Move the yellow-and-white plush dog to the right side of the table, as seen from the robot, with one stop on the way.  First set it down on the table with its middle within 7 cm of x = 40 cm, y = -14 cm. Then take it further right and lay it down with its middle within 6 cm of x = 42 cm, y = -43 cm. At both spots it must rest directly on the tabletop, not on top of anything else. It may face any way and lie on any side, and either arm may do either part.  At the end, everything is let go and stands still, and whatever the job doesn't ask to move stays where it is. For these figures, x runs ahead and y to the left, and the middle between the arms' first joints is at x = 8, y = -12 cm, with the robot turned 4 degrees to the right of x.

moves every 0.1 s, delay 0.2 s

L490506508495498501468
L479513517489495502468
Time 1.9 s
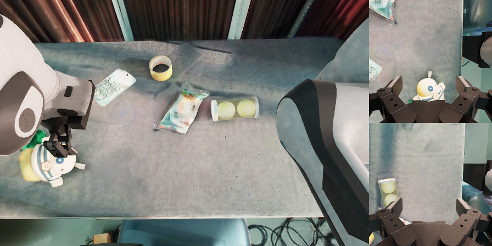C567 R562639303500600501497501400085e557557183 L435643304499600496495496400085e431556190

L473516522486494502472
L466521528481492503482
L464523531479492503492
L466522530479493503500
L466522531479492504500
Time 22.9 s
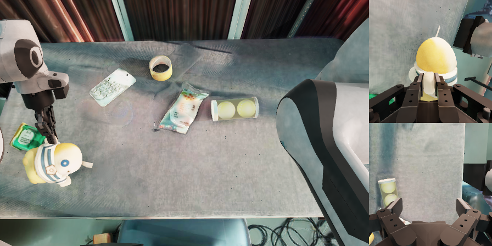C567 R562639303500600501497501400085e557557183 L400684316506577437532438428017e424560266

L541497501496486497490
L540499500496486497490
L543500500496485497490
L550500500496483497490
L540500500497487497490
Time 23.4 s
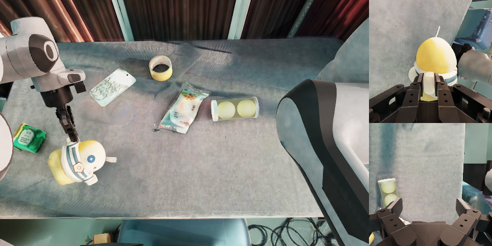C567 R562639303500600501497501400085e557557183 L416683316518574435543435438017e427560267

L542501499496487497490
L545501497496485496490
L551502496495482496490
L541501496496486496490
L542501496497486497490
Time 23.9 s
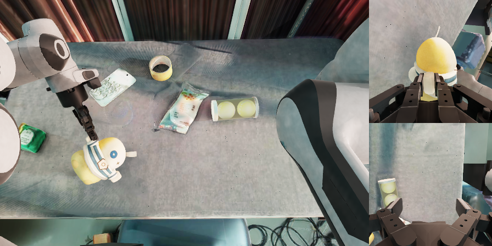C567 R562639303500600501497501400085e557557183 L433684317531570436553431450016e428561268

L545502496497485497490
L551502497496482497490
L540503497498486497490
L540504498499486497490
L543505498499484498490
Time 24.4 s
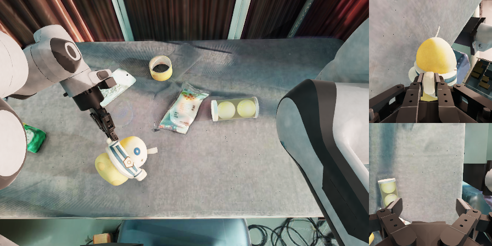C567 R562639303500600501497501400085e557557183 L446684316542566437558428463016e430561268

L549506498498482497490
L539505498499486498490
L540505497499486498490
L542505498499484498490
L548506498498481498490
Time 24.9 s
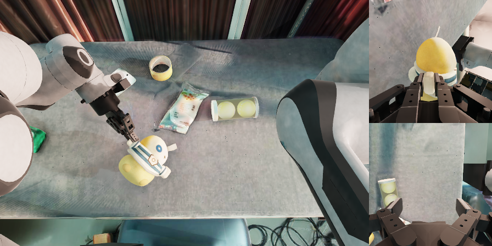C567 R562639303500600501497501400085e557557183 L460686315552562442561425475016e432561268

L537505497499485498490
L537506495499485498490
L536506496500485498490
L537507496500485498490
L534506496500486498490
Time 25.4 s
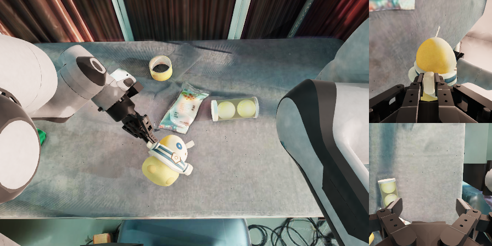C567 R562639303500600501497501400085e557557183 L475689315563559449563423488016e434561268

L525504496500489499490
L514508498501492500490
L506510500502494500490
L503512502502495500490
L503513502502496499490
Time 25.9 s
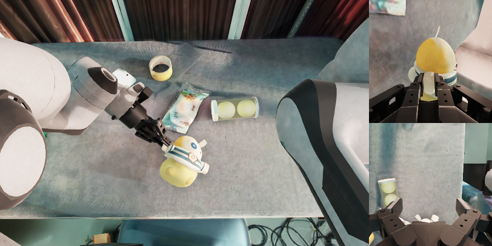C567 R562639303500600501497501400085e557557183 L483691313568557454562422495016e436561269

L503513502502496499490
L503512502502497499490
L504512503503497499490
L504512504503498498490
L504510504503498498490
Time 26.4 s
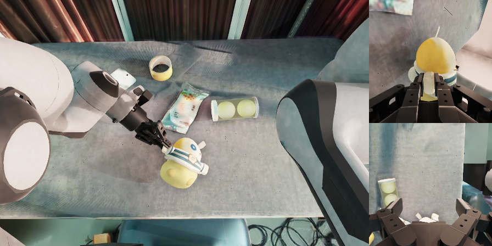C567 R562639303500600501497501400085e557557183 L483695313568557454564423498016e436563270

L504507504503498498490
L505505505504498498490
L505503506504498498490
L505503506504498498490
L504502506504498497490
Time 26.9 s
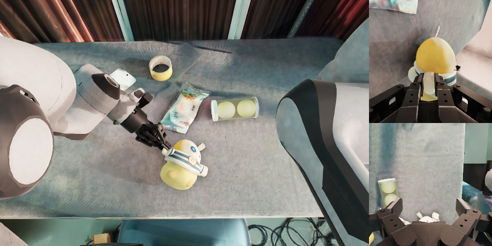C567 R562639303500600501497501400085e557557183 L483697312568557454564423498016e436563272

L503502504503498498490
L501502502
hold
hold
L499499499
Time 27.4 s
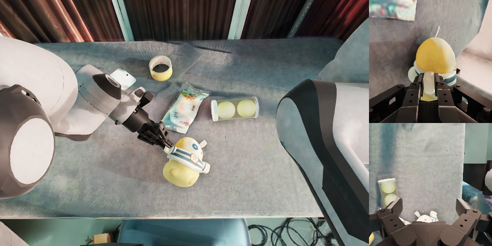C567 R562639303500600501497501400085e557557183 L484697314569558457563422497016e436564272

L499499498
hold
hold
L500499499500500500536
L500499499500500500536
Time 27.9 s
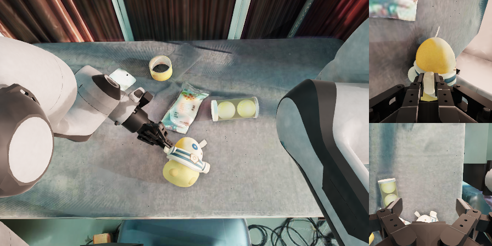C567 R562639303500600501497501400085e557557183 L484698314570557457562422497016e436564272

L500499500500500500535
L499499500500500500526
L499499500500500500517
L499499500500500500507
hold
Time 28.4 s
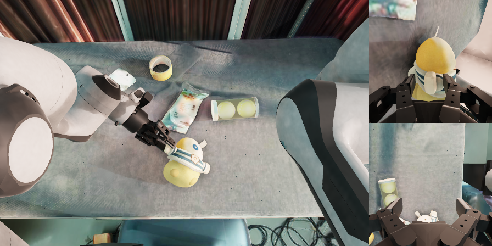C567 R562639303500600501497501400085e557557183 L484697314570557457562422497053e436564272

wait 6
L493494504
L486488508
L474479515
L465471520
L470476516
L480484510
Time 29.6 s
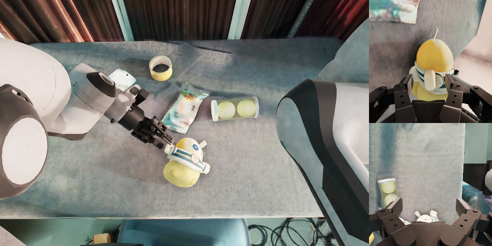C567 R562639303500600501497501400085e557557183 L479693317571557459561421496052e434563270

L491493503497502502500
L498498499497503502500
L500500499497502502500
L501501501498501502500
L501502501
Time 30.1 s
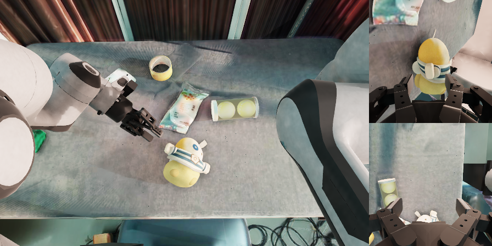C567 R562639303500600501497501400085e557557183 L474689319570557458562421496052e432561268

L500502501
L499503501
L499503501
L499502501
hold
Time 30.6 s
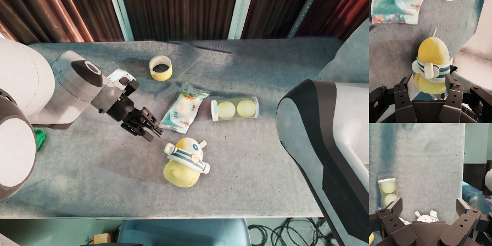C567 R562639303500600501497501400085e557557183 L474689319569558457563422497052e433561269

hold
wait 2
L509510494
L519520488501499499500
L518520489
L521521488502498499500
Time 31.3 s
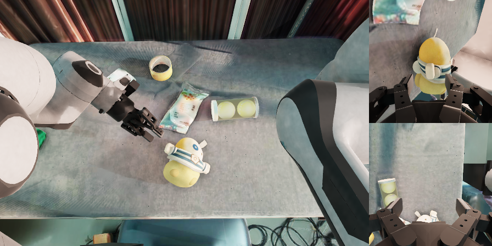C567 R562639303500600501497501400085e557557183 L476691318569557456563422497052e434562270

L521520489503498499500
L519517491504497499500
L517515492504497499500
L512511494504497499500
L508508497504498499500
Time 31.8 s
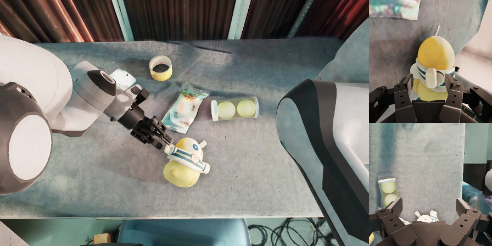C567 R562639303500600501497501400085e557557183 L482696314569557455563422498052e435564272

L505506499504498499460
L504505500504498499460
L503505501504497499460
L503505501504497499462
L503504499503498499472
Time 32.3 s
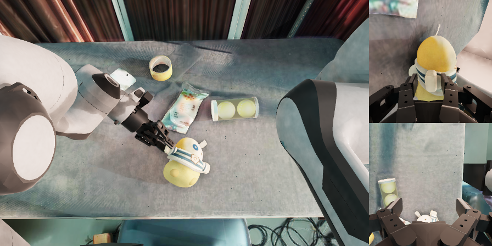C567 R562639303500600501497501400085e557557183 L484698314569557455563422498028e436564273

L501502498502499499481
L500502499501499500482
L499501499501499500483
L499501499501500501484
hold
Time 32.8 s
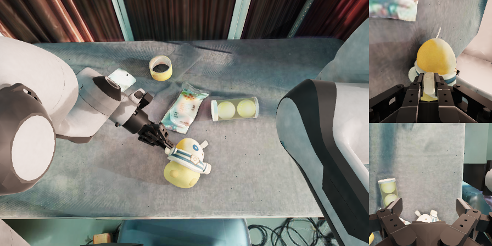C567 R562639303500600501497501400085e557557183 L484699314571557458561421497016e436564273

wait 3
L497495501
L495490502
L495479502
L495468502
L495470501
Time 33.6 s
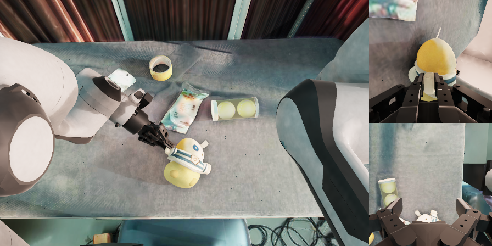C567 R562639303500600501497501400085e557557183 L485697314571557459562421496016e436563271

L495474498
L495480496497500501490
L495485495496500500490
L496488495495500500490
L496488496495501500490
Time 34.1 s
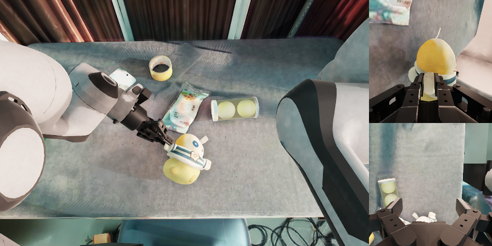C567 R562639303500600501497501400085e557557183 L484693315571559461562422494016e436561268

L497489496496501500490
L497491498
L498494500
L499497501
hold
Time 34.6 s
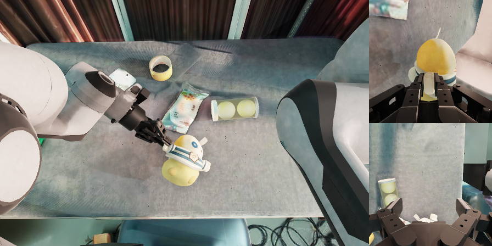C567 R562639303500600501497501400085e557557183 L483690314571557459562421497016e435560267

hold
L501502501
L501502501
L501502501
L501502501
L501502501
L501502501
L501502501
L501502501
L501502501
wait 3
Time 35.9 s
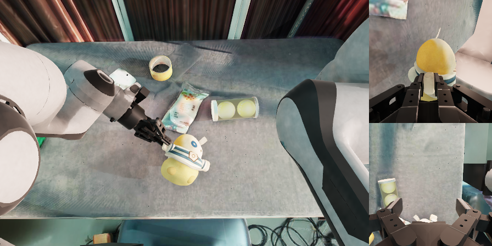C567 R562639303500600501497501400085e557557183 L483690314571557458562421497016e435560267

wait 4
L507498500
L514497501
L527495502
L538493504
L548493506
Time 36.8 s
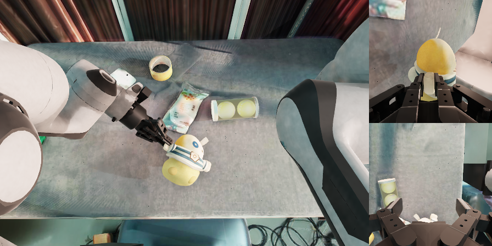C567 R562639303500600501497501400085e557557183 L486690314570557457562422496016e436560267

L552495508
L550499509501497501490
L550502510501497501490
L550504511501496501490
L548505511500496501490
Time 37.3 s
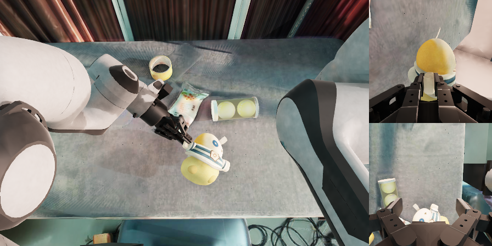C567 R562639303500600501497501400085e557557183 L503687315569557455561421495016e441561267

L549506511500496501490
L550506512500496501490
L549505512501496500490
L550505512501496500490
L551505513501496500490
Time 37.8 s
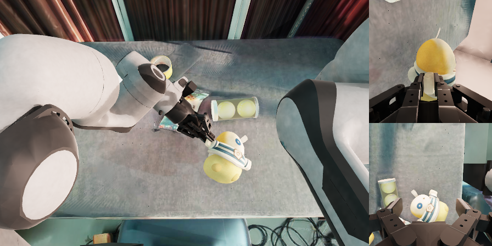C567 R562639303500600501497501400085e557557183 L520687316568557454562422495016e446564270

L549505513501496500490
L551506513500495500490
L552507513500495500490
L550507513500495500490
L549508513500496500490
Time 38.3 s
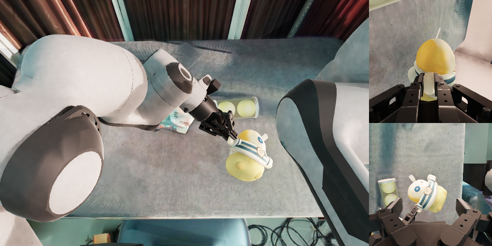C567 R562639303500600501497501400085e557557183 L537688318568557454562422494016e452568274

L546508513501496500490
L541508513501495500490
L536507512501495500490
L529505511500495500490
L520507510500495499490
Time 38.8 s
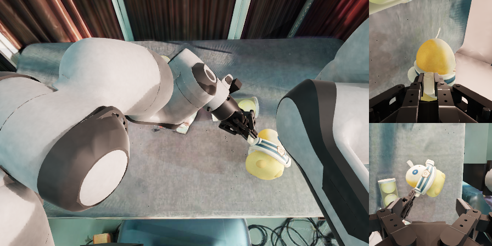C567 R562639303500600501497501400085e557557183 L551691319567558454562422494016e458574278

L513509510500495499490
L508511509501495499490
L507511508501495499490
L507508508501495499490
L507507508502496499490
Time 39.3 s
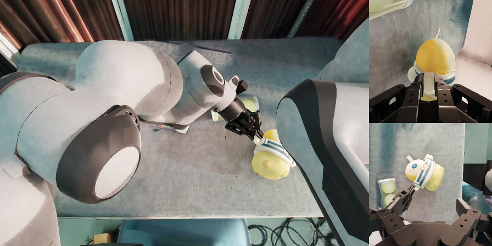C567 R562639303500600501497501400085e557557183 L554695320567557454563422495016e460577280

L507507508502496499490
L507506507502496499490
L507504507502496498490
L507502506502496498490
L507500506503497498490
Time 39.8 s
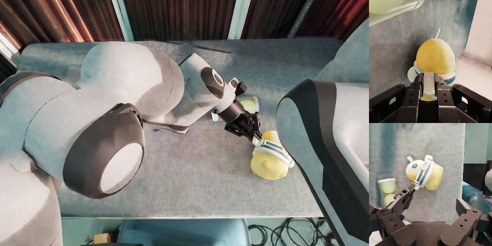C567 R562639303500600501497501400085e557557183 L554697320567557454563423496016e461579281

L507500506503497498490
L507500506503497498490
L506501506502497499490
L503501504
L501501503
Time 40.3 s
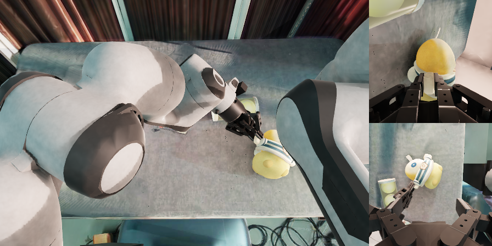C567 R562639303500600501497501400085e557557183 L556697321569557456563422497016e461579281

L499501502
hold
hold
hold
hold
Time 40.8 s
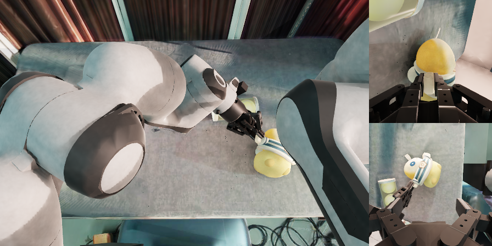C567 R562639303500600501497501400085e557557183 L556698322569558457563422497016e461579281

hold
hold
L500500499500500500537
L500500499500500500537
L500500499500500500536
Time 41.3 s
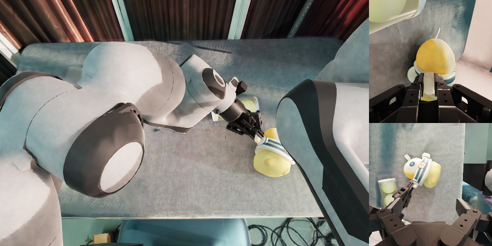C567 R562639303500600501497501400085e557557183 L556698322570557457562422497017e461579282

L500500499500501500526
L500499499500501500517
L500499499500500500508
hold
hold
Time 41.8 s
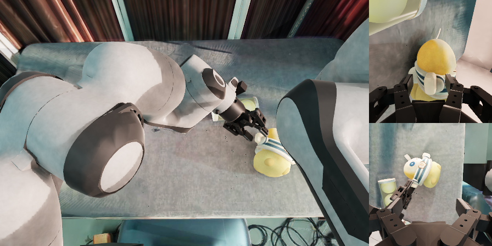C567 R562639303500600501497501400085e557557183 L556698322570558457563422497052e461579282

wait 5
L493493504
L486488508
L474478515
L464469519
L456456520
L452448519499503501500
L462459509499503502500
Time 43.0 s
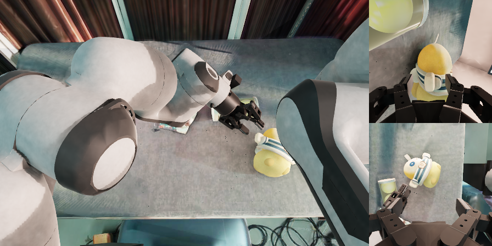C567 R562639303500600501497501400085e557557183 L550692330572557459561421497053e457577281

L475474499498502503500
L487489490497502504500
L493497486496503504500
L494500486496503504500
L494499489497502504500
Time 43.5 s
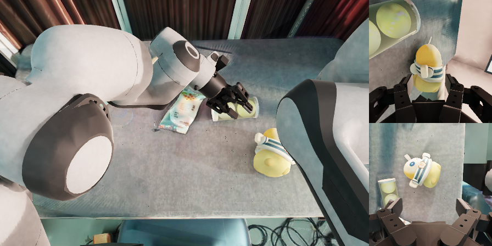C567 R562639303500600501497501400085e557557183 L542682335572556460560420496053e452572278

L495498492498501503500
L496497496
L497497498
L497498500
hold
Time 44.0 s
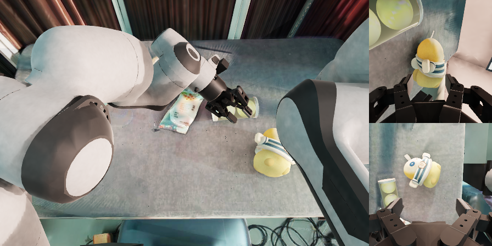C567 R562639303500600501497501400085e557557183 L541682332570557457562422497053e452571278

hold
hold
hold
hold
hold
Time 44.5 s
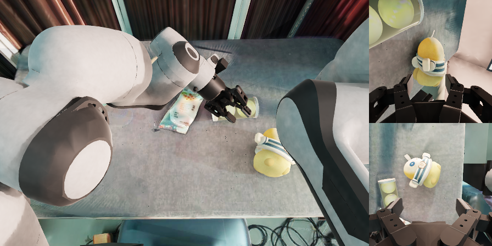C567 R562639303500600501497501400085e557557183 L540681332570557457562422497053e452571277

hold
hold
hold
hold
hold
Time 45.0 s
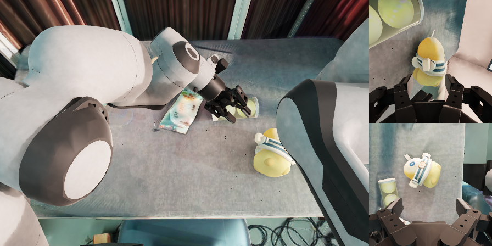C567 R562639303500600501497501400085e557557183 L540681332570557457562422497053e452571277

hold
hold
hold
hold
hold
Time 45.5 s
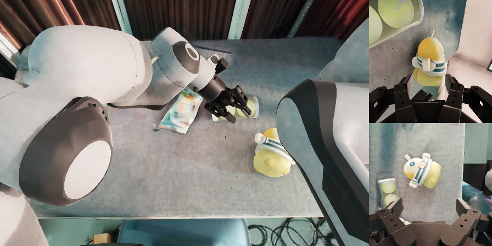C567 R562639303500600501497501400085e557557183 L540681332570557457562422497053e452571277

done
